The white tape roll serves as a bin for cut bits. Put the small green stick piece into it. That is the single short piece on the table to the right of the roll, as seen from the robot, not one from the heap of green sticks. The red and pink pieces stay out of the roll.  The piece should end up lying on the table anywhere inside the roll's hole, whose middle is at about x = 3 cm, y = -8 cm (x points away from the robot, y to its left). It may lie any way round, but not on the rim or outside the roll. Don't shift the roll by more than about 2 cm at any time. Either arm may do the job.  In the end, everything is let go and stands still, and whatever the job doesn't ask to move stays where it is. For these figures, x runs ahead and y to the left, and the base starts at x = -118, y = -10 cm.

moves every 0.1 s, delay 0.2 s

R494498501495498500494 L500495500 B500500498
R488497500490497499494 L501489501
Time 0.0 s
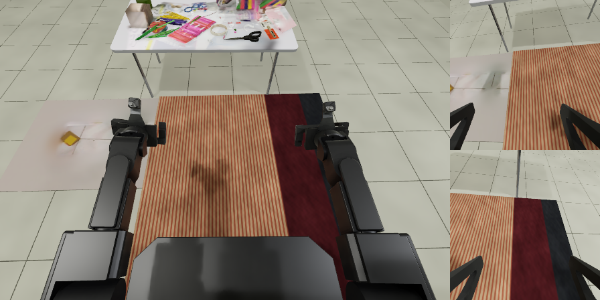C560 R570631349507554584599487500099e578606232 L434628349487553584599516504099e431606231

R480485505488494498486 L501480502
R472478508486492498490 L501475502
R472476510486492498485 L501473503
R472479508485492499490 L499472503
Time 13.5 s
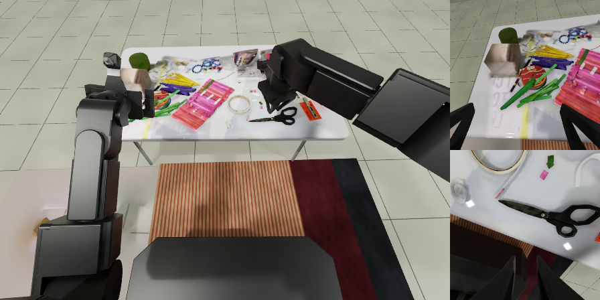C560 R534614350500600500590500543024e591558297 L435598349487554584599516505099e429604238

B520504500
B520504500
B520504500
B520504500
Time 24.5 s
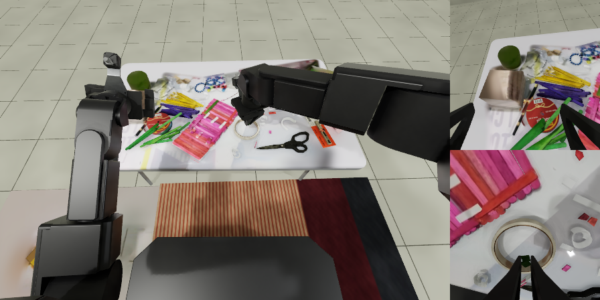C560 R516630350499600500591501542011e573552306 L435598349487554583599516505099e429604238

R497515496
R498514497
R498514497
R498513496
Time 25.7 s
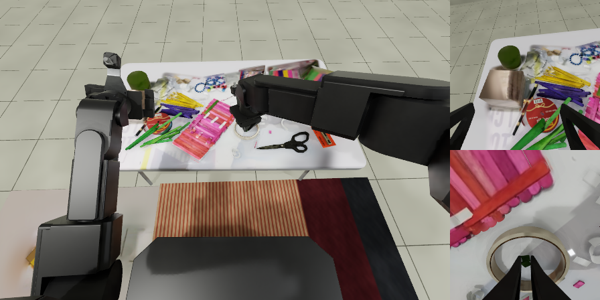C560 R515637349499600499590501543011e570554306 L435598349487554583599516505099e429604238

hold
R501501500500500500515
R501500500500500500515
R501495500500500500510
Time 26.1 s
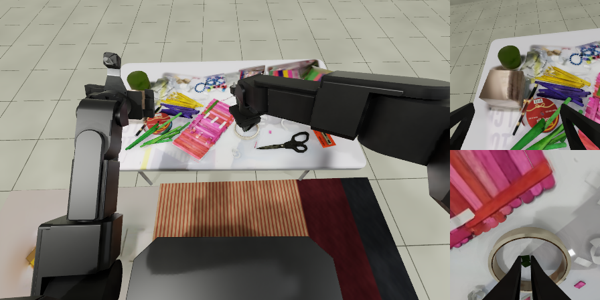C560 R515637349499600499591501543015e570554306 L435598349487554583599516505099e429604238

R501491500
R499474501
R499458501
R498450503502498502500
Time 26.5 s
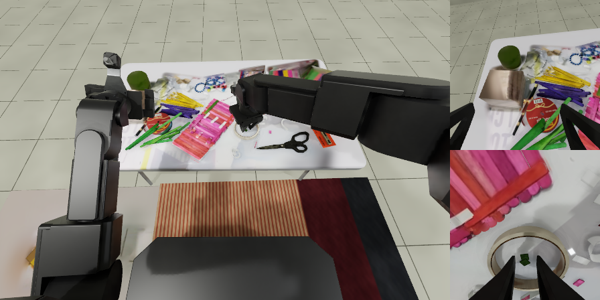C560 R516634349501600498591500541024e571552307 L435598349487554583599516505099e429604238

R497450502502498502500
R495470499
R495487498
R497497496
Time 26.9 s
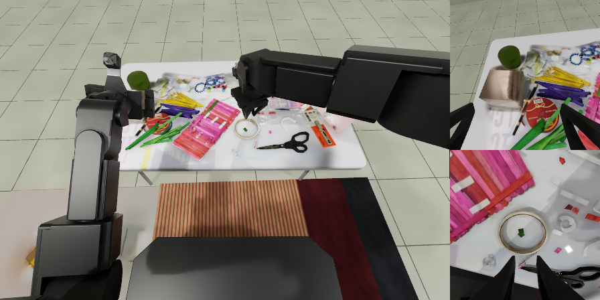C560 R516617351501600501591499542024e575545308 L435598349487554583599516505099e429604238

R498499496
R498499496
R498499496
R500499498
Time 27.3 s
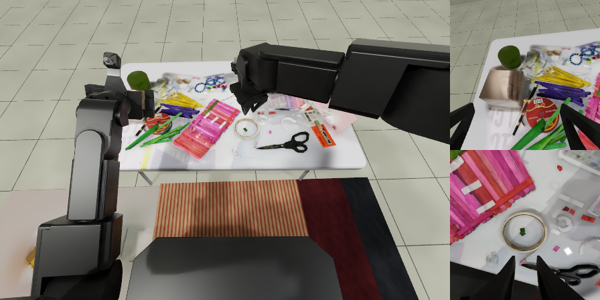C560 R515617351500600501591499542024e575544309 L435598349487554583599516505099e429604238

hold
hold
hold
hold
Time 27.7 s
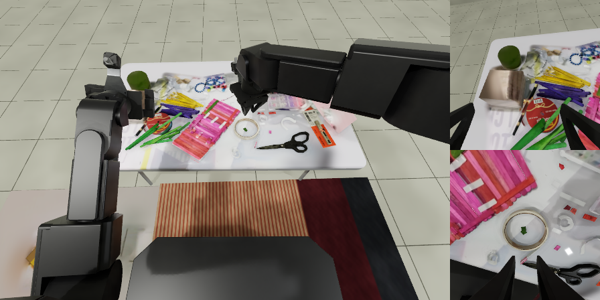C560 R516616350500600501591500542024e576544309 L435598349487554583599516505099e429604238

hold
hold
hold
hold
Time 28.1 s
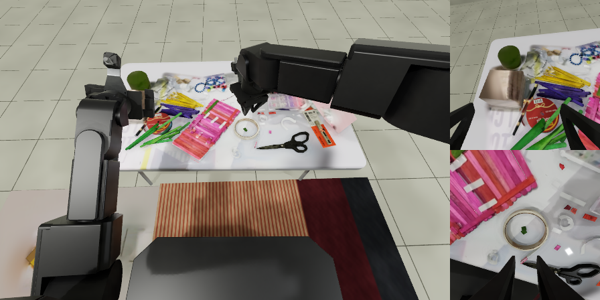C560 R516616350499600501591500542024e576544309 L435598349487554583599516505099e429604238

hold
hold
hold
hold
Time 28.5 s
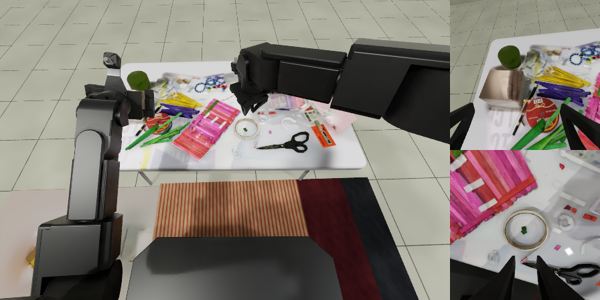C560 R516616350499600501591500542024e576544308 L435598349487554583599516505099e429604238

hold
hold
hold
hold
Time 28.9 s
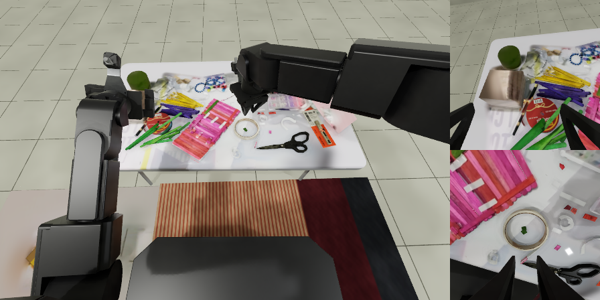C560 R515616350499600501591500542024e576544308 L435598349487554583599516505099e429604238

done
